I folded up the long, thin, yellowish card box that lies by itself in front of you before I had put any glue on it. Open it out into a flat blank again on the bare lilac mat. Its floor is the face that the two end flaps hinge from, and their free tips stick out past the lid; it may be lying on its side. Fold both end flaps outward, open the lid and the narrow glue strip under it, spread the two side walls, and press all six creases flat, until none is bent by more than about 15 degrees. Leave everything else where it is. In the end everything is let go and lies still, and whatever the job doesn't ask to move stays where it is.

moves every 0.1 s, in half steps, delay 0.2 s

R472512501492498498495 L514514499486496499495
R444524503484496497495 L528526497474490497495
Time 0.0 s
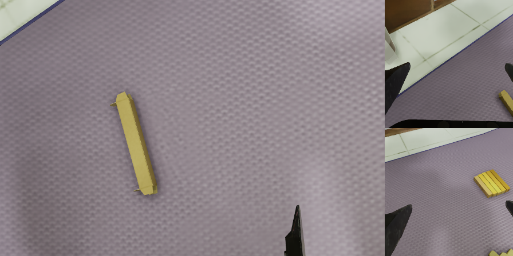C574 R503619250489557581599500513102e527543106 L397621282514560579599500483102e364563135

R450510509492496498500 L528508504484494497500
R450508511492498498494 L528508504484494497494e477514549
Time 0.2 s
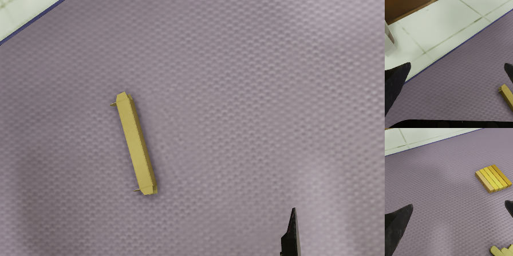C574 R500622249489562578599499514099e527544107 L398625281511566574599498486099e366565136

R442522507484498497495e500540536 L528524499474490499495e399496600
R449508511490496501500e514530533 L528512504484496501500
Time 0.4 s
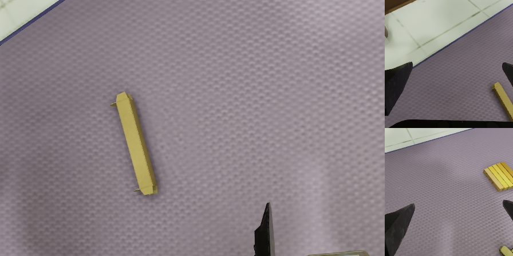C574 R495623250489565575599499515097e525548109 L400626281510571570599496490097e367567141

R450508511492494498494 L526518503482498503494
R442522505486496497495 L534530494472492497495e442494613
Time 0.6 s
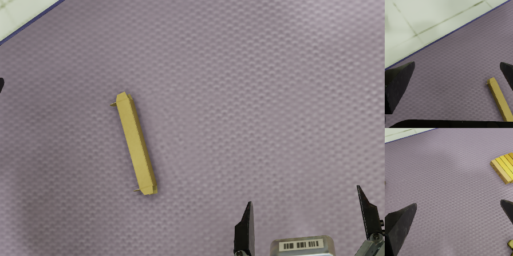C574 R490626250489569571599499516093e525551112 L403628281508576564600494494093e358567149

R450514507490498501500 L520514507484496501500
R452514509490496499495e502534542 L522514507484496501494
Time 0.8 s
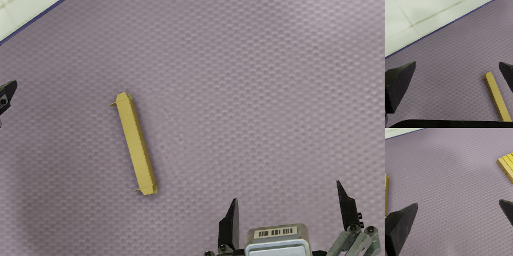C574 R485628250489572568598499517090e524554115 L406631279507582557600493498090e353567158

R444524507484496495495e594544611 L530528494472490499495e499506590
R450512509490494499500 L522514507482494501500e492498577
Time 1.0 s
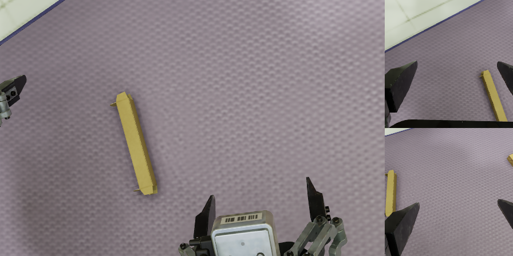C574 R480629251489575565598499518088e523558119 L408632280506585552600493500087e350567167

R452514509492490494494 L519514509484496501494
R438524503484494495495 L526528499474492499494
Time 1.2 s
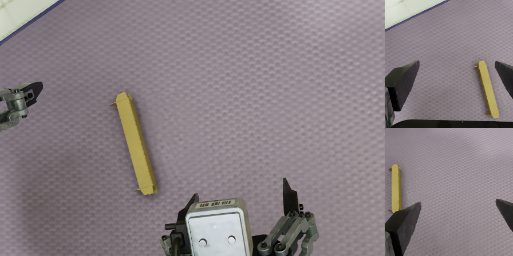C574 R475632251489579561598500518084e531562128 L411635279505590544600493504084e351567174

R454514510492494494500e544524616 L522518503482494499500e511500561
R453512515494492496495 L518516507482492501494
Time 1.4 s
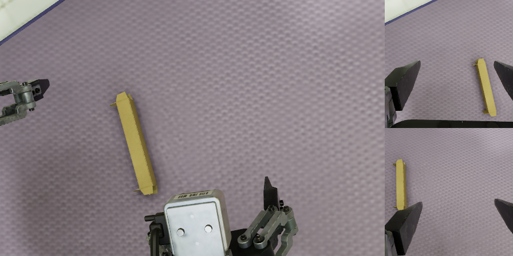C574 R470634251489582556598500519081e538565139 L413637278504593537600493507081e352568180

R442524505484494497495 L524526499474490501495
R454514508490496497500e499516594 L524518505482494499500e513496557
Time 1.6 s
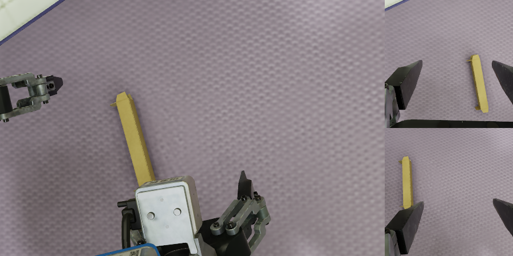C574 R465636252489584553598499521079e541567152 L415639279504595530599493510078e355569186

R457512514492494494494e489514587 L516520505482492499494e503486564
R444524507486494495495 L520526501474490501495
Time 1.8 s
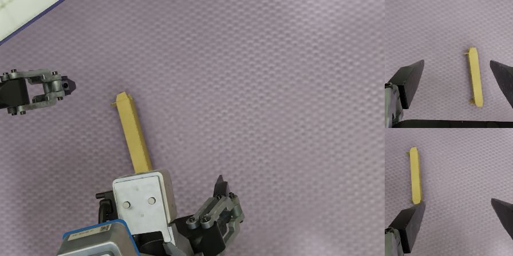C574 R460638251489587547597500522075e540570161 L419641278503598521599493514074e359570191

R455514512492496498500 L518518503482492499500
R462516508492496496494e477508565 L516518505484494499494e509486554
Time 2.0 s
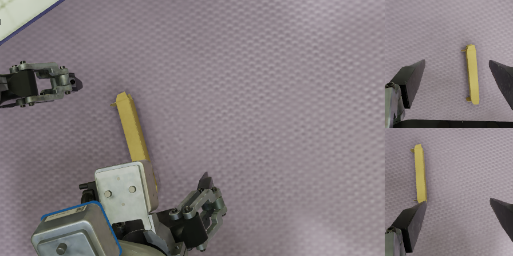C574 R455640252490590543597500524072e539571168 L421643278503599514598494518071e359569197

R460522502488496495495e474506573 L516522499478492499495e507478564
R455514512490496497500 L512518505482494503500
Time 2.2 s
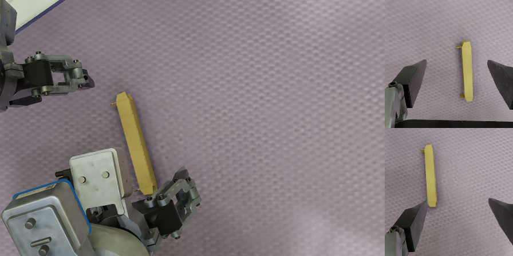C574 R450642252490591540597500525070e535573175 L424645277504600507598495521069e363569202

R478508509 L506512504490496503500
R484508505496500498495e494494544 L508512500490496501494e496480538
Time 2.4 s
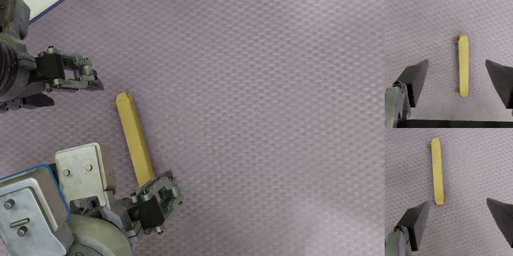C574 R446644252490593535596500527066e533574181 L425647277504600500597496523065e364567208

R482512501494498498495e495492556 L508512500490496501494e490472547
R482508509496496496500 L500510506492496502500
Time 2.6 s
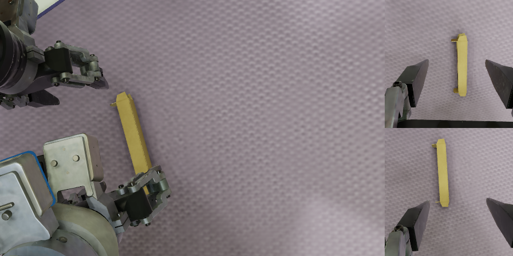C574 R443645253490594533596501527065e530574185 L427648277504600496597497525064e365566211

R484506507 L504508500492496500500
R484506503496500498500e496490544 L506508500492498500500e498480532
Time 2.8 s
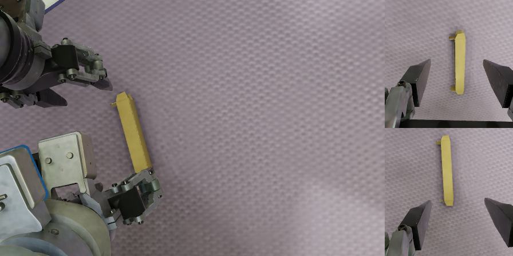C574 R441646253491595531596501528062e530573189 L428649277504600492596498526060e365564215

R488508501e503484556 L506506502494498500500e490472539
R493504510500498496500 L498506506496498502500
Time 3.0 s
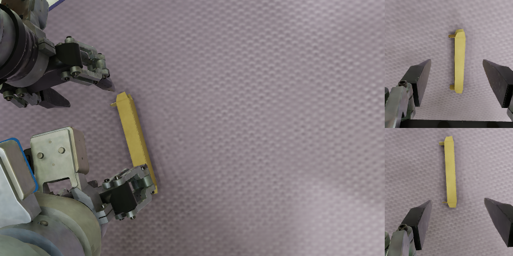C574 R439646253491595529596501528062e528573192 L429650277505599489596498528059e365563217

R492506504498498498500 L500506502494498500500
R490504503e500486540 L504506500e496478528
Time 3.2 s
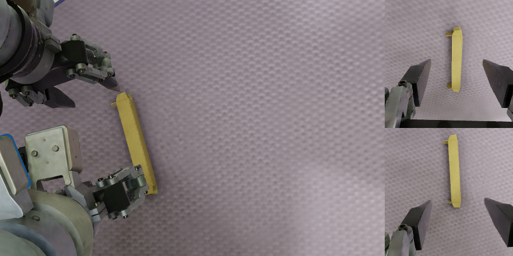C574 R438647253491596528596501528062e528572197 L429651277505599487596499528059e365561221

R496502500e506484538 Le491478524
R504500506 L492500504
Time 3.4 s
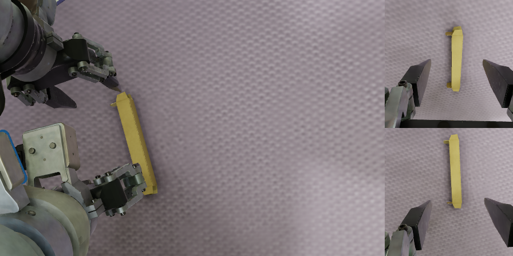C574 R437647253491596527596501528062e528571199 L430651277506599485596499529059e365560222

hold
hold
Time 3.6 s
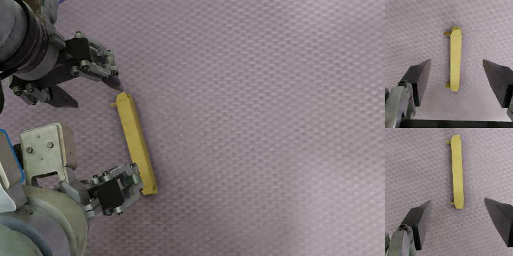C574 R436647254491596527596501528062e528570202 L430652277505599485596499529059e364558224

hold
hold
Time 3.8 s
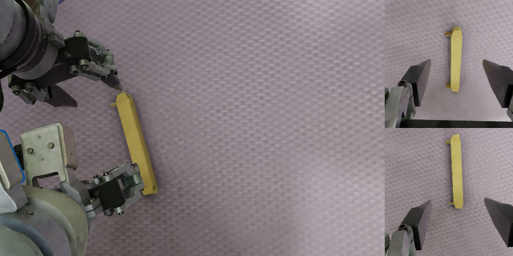C574 R437647254491596527596501528062e528570203 L430651277505599485596500529059e364558224

hold
hold
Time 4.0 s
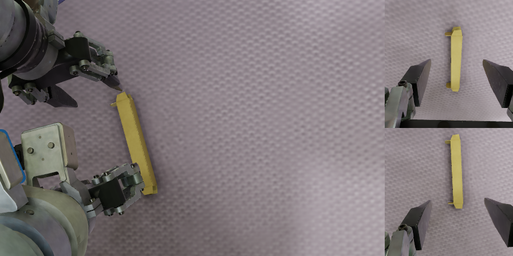C574 R437648254491596527596501528062e528570203 L430651277505599485596500529059e364558225

hold
R500528502498498500490 L500520504498500500491
R502548504498498500490 L500534506498500500491
R508552506500500496493e500488530 L498536506500500502494
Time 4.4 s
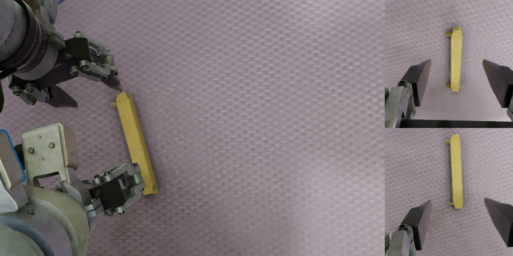C574 R436648254491596527596501528060e528570203 L430652277505599485596499529058e364558225

R502530502e502482538 L498520504e493476526
R502522506502498498491 L500518500500500500490e490470531
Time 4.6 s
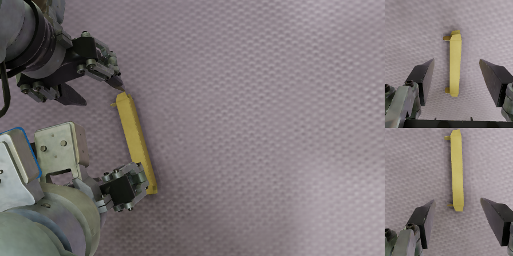C574 R437654254491596526596501529053e528569204 L430656278505599485596500529052e366558226

R500524504500498500491 L490518509500502502490
R502526502500500500494 L494518502500500502494
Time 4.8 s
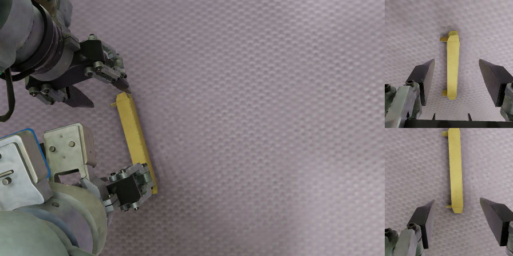C574 R437657254492596527596500528051e528568207 L431658278506599485595499530049e366556228

R500518502e499488526 L500514502
R498516500e500484530 L502512502e501482520
